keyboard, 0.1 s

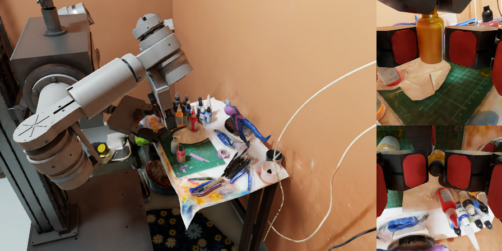R -85 770 1002, 11 96 27, -38 -21 90, 2. L -63 803 992, 92 7 -37, -37 34 -86, 2. Camera 884, 0 62 79, 100 0 0

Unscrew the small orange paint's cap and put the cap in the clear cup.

R> r4 s2 x2 L> x2
